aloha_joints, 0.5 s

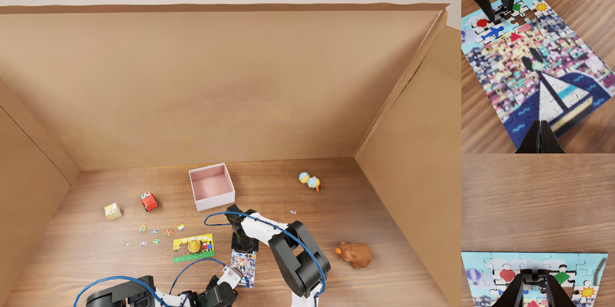R joints 30 106 61 -46 0 39, 264 -96 19, -2 -1 -100, -17 -99 1, 18. L joints -72 95 20 28 -20 -18, 151 -41 16, 51 -51 -69, -71 -70 -1, 2. Camera -47 -32 909, 70 -3 -72, -6 -100 -1
[-1.258, 1.651, 0.345, 0.488, -0.343, -0.322, 0.02, 0.527, 1.858, 1.065, -0.798, -0.001, 0.687, 0.19]

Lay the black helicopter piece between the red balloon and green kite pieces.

[-1.260, 1.649, 0.360, 0.446, -0.342, -0.324, 0.03, 0.527, 1.858, 1.065, -0.797, 0.000, 0.689, 0.26]
